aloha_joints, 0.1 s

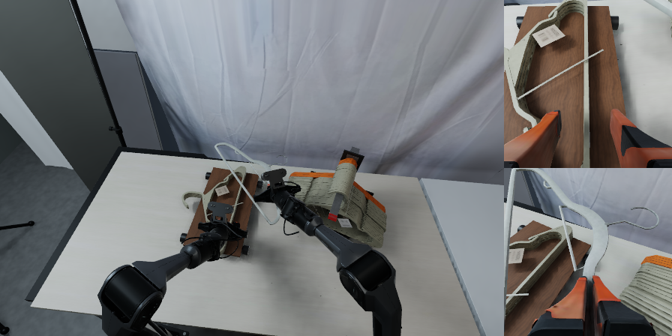R joints 37 118 -89 -43 17 50, 495 10 171, 77 28 -57, 36 -93 2, 6. L joints -23 92 -42 72 15 -89, 365 154 107, 70 -9 -71, -11 -99 1, 50. Camera -95 46 946, 66 4 -75, 9 -100 2
[-0.406, 1.600, -0.741, 1.252, 0.256, -1.560, 0.51, 0.644, 2.060, -1.558, -0.758, 0.301, 0.878, 0.06]

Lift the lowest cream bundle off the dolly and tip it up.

[-0.394, 1.689, -0.744, 1.530, 0.234, -1.836, 0.50, 0.644, 2.060, -1.559, -0.758, 0.300, 0.878, 0.00]
